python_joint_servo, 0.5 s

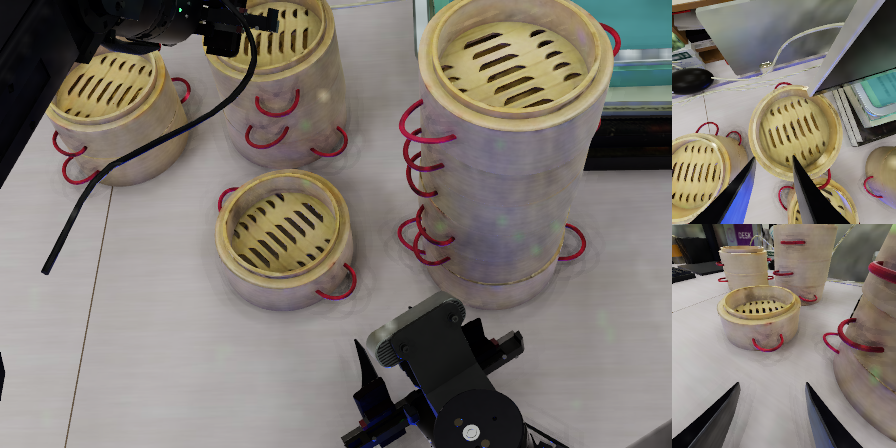R joints 58 114 31 65 25 7, 288 25 35, 81 51 -29, 54 -84 1, 55. L joints -13 119 115 -48 3 2, 527 176 191, 60 -18 -78, -27 -96 2, 35. Camera 1 0 725, 50 10 -86, 3 -100 -9
right.servo_j([1.018, 1.983, 0.542, 1.128, 0.428, 0.119])
right.gripper.move(0.055)
left.servo_j([-0.221, 2.069, 2.009, -0.839, 0.055, 0.028])
left.gripper.move(0.035)

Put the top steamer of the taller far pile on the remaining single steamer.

right.servo_j([1.055, 2.044, 0.660, 1.050, 0.538, 0.161])
left.servo_j([-0.201, 2.123, 2.057, -0.813, 0.016, 0.005])
left.gripper.move(0.037)
